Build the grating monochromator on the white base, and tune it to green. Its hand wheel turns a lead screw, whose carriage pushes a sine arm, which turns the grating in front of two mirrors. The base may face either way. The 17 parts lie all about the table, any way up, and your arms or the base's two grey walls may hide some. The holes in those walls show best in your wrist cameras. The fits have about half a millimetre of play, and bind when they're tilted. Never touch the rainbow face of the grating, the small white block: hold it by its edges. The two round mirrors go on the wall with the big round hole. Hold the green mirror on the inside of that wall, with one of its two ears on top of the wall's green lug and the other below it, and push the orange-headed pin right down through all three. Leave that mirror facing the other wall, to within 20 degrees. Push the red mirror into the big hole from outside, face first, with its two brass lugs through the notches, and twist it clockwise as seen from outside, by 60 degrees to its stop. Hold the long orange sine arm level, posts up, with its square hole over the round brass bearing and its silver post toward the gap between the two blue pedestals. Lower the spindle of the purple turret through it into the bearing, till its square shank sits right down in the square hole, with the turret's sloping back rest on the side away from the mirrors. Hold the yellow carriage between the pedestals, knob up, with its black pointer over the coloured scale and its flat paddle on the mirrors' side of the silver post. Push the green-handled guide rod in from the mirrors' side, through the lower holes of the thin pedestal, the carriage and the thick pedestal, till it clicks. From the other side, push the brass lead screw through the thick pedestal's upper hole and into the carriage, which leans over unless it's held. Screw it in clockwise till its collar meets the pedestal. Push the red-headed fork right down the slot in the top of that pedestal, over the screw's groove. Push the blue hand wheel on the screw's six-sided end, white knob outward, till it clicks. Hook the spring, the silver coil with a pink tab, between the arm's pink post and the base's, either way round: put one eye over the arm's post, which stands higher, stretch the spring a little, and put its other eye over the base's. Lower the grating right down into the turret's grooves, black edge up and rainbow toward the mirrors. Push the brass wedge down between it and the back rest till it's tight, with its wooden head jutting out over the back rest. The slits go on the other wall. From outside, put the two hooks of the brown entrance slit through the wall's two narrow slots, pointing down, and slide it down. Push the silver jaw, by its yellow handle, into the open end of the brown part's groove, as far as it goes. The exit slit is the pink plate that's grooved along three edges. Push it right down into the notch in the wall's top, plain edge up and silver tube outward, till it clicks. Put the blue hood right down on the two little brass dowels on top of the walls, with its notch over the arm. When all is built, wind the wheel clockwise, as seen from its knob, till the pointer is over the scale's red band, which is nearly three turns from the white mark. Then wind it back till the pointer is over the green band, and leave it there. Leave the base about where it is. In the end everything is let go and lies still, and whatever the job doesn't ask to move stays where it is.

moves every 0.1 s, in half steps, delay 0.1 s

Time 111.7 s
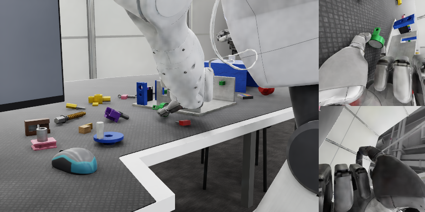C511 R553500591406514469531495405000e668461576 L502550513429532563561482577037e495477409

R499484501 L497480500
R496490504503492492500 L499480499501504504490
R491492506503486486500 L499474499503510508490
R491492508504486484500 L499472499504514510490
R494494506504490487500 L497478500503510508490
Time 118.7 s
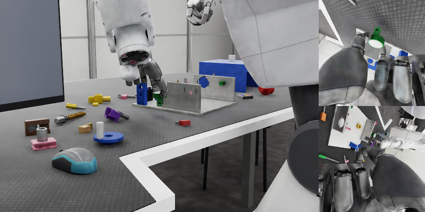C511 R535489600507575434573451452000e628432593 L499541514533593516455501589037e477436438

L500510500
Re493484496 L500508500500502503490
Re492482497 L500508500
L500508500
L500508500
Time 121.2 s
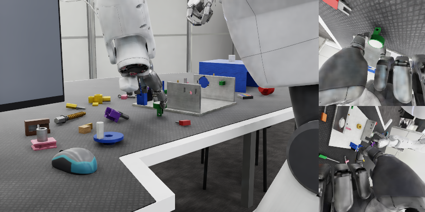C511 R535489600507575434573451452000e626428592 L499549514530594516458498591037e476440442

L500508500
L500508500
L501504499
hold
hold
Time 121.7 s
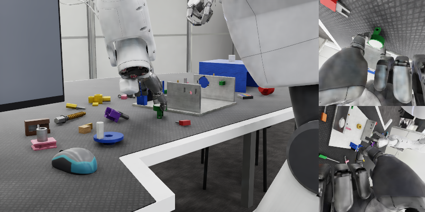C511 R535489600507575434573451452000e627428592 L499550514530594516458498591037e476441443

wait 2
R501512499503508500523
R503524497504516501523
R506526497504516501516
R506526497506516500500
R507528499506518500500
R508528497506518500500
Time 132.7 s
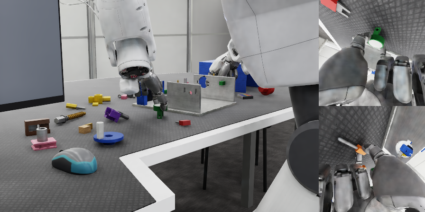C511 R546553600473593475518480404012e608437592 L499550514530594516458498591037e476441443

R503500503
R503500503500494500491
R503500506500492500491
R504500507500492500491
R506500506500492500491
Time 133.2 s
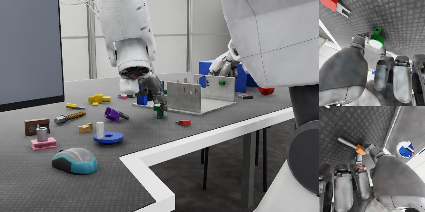C511 R547553601475593474525480405012e608436592 L499550514530594516458498591037e476441443

R507500507500492500491
R504500507500492500491
R504500507500492500491
R506500506500492500491
R506500506500494500491
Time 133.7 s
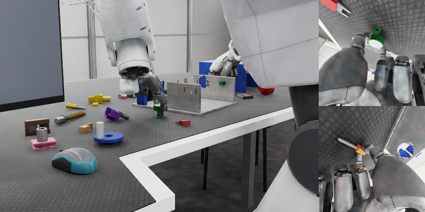C511 R548553602477593472532480407012e609436593 L499550514530594516458498591037e476441443

R501500504500482500491
R501500501500470500491
R500502500500466500491
R500504500500466500491
R500502500500480500491e504508501
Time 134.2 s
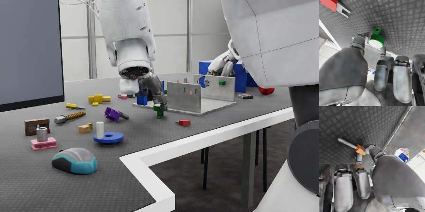C511 R549553602484593468552480417012e609436593 L499550514530594516458498591037e476441443

R503500500e508504503
R503502503
R500502500
hold
hold
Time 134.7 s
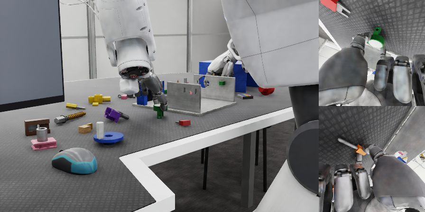C511 R549553602486593467556480420012e609437593 L499550514530594516458498591037e476441443

hold
hold
R500500500500500500514
R500500500500500500513
R500500500500500500509
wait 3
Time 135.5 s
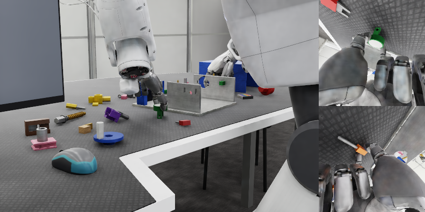C511 R549553602486593467557480420019e609437593 L499550514530594516458498591037e476441443

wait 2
R499488501
R497476503
R497472503
R497472500
R496472501
R497474503
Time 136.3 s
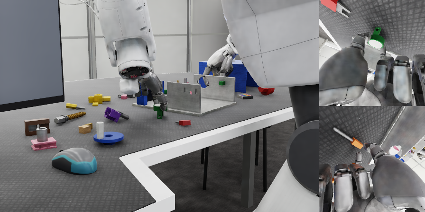C511 R548547602486593467557480420019e610432592 L499550514530594516458498591037e476441443

R497476503
R497474500
R497472500
R497472503
R497472503
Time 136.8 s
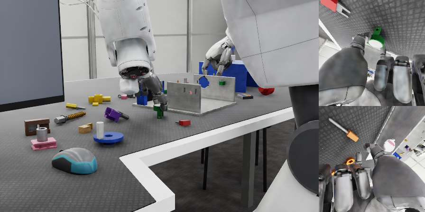C511 R547540602486593467557480420019e612427591 L499550514530594516458498591037e476441443

R496476501
R499488501
hold
hold
hold
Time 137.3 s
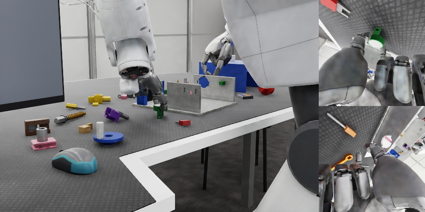C511 R546536603486593467557480420019e612423590 L499550514530594516458498591037e476441443

hold
R499502499503502497500e490498499
R493512499509504489500e463492491
R487522496517504480500e429488480
R489528491527506473500e404486469
R492530491533508470500e390488454
R497526492537508469500e386494442
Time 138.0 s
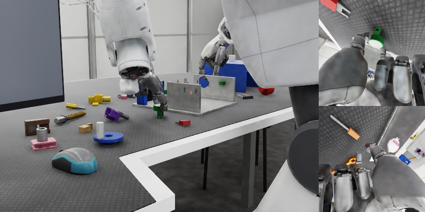C511 R544542602500598482549484414019e598421585 L499550514530594516458498591037e476441443

R503516492537508472500e394498433
R504508493534506477500e411502433
R506502494528504483500e432506443
R504500496518502490500e461504463
R501500499507502496500e486502486
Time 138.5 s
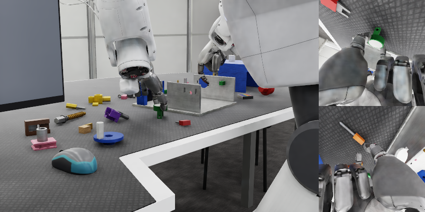C511 R545546600521597511541501409019e575421570 L499550514530594516458498591037e476441443

hold
hold
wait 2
R501508501500500500507
R504514501501500501507
R504514501
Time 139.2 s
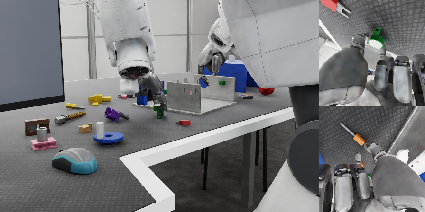C511 R545547600522597513541503409023e573422569 L499550514530594516458498591037e476441443

R504510501
R503510503
R503510503
R503510500
R503510500
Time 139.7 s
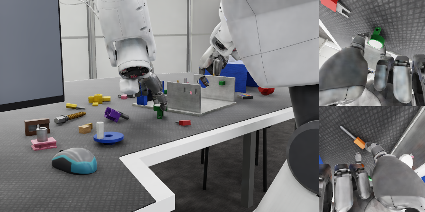C511 R546550601522597513541503409025e572425570 L499550514530594516458498591037e476441443

R501508501
R501506501
R501508501
R501508501
R501506501
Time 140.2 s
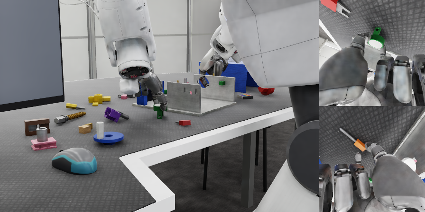C511 R547552601522597513540503409025e572427570 L499550514530594516458498591037e476441443

R501506501
R500506500
R501506499
R503506500
R501508501
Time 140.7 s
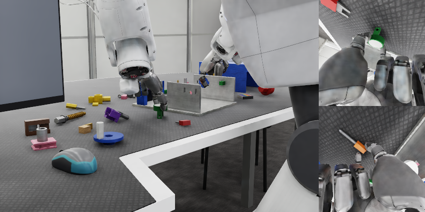C511 R547554601522597513540503409025e572428571 L499550514530594516458498591037e476441443

R501508501
R500506500
hold
hold
hold
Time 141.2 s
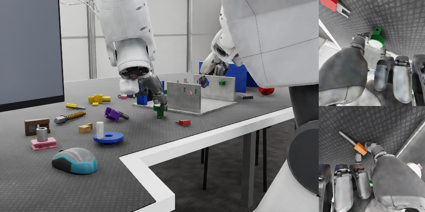C511 R548555602522597513540503409025e572429571 L499550514530594516458498591037e476441443

hold
R500500500500500500473
R500500500500500500473
R500500500500500500493
R500500500500500500493
R500500500500500500493
hold
R500502500
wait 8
R500490500 L501488501
R500478500 L501476501
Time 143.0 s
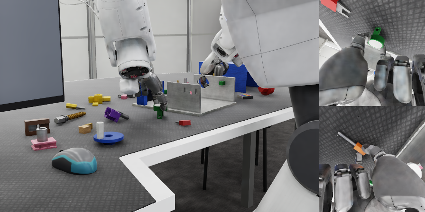C511 R547555602522597513540503409010e572429571 L499550514530594516458498591037e476441443

R500472503 L499472501
R501480501 L499480501
R501482504 L504482504
R500476508 L508478506
R501474510 L507474507
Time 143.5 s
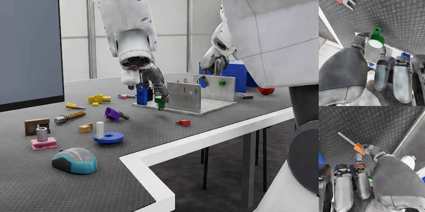C511 R548549602522597513541503409010e573424570 L500544515530594516458498591037e476437440

R503474511 L507474507
R503474511 L508474509
R501474510 L508474509500498500490
R501478507 L507478507
R501478510 L507478507500498500490
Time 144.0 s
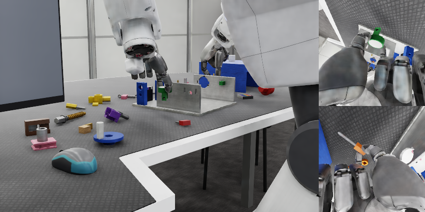C511 R548543605522597513541503409010e576418570 L503537517530594516457498590037e477433439

R503476511 L510478510501496499490
R504474513 L510476513
R501474513 L510476513
R501474513 L510476513501498499490
R503474511 L511476511
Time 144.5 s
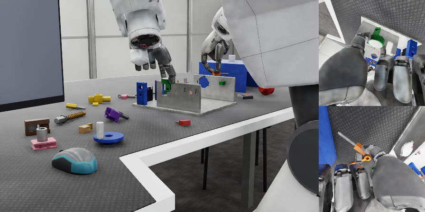C511 R549536607522597513541503409010e579413569 L505531519531594517456498590037e478431437

R503476511 L510476510501496499490
R503480511 L507480510
R503482508e518486507 L507480513501496499490
R501484507e518488507 L510480516500496497490
R501484507 L511480517500496497490
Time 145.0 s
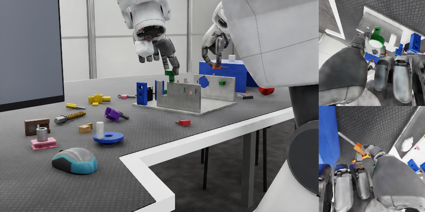C511 R549531610522597513541503409010e582409569 L508526522531593519453498588037e478429437

R501484507 L511478517503496497490
R501484507 L510478516503496497490
R501486507 L508478517501494499490
R503486508 L508478517501494499490
R501486507 L508482514
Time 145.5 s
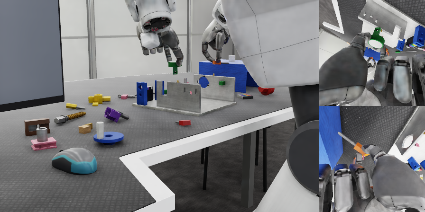C511 R550527612522597513541503409010e584406569 L511520527533592522449498586037e478427437

R500492503 L510484516503496497490
L510484518504494496490
L508484520504492496490
L510484521503492494490
L510484521503494494490
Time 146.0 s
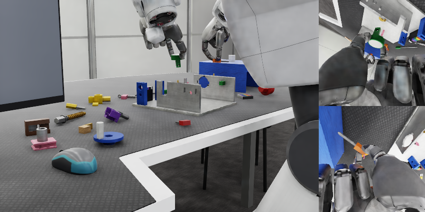C511 R550526612522597513541503409010e585405569 L513516532534590526444497583037e478427439

L510482521503494497490
L510482521503492497490
L507486518503494497490
L507490518503494494490
L507490521504492493490
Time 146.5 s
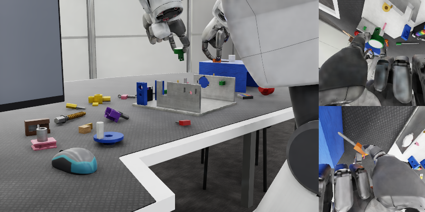C511 R550526612522597513541503409010e585405569 L516511537536588531438497579037e478427442

L507488524504490493490
L507488524504490493490
L507488524504490493490
L507490524504490493490
L506490525506490492490e501494527
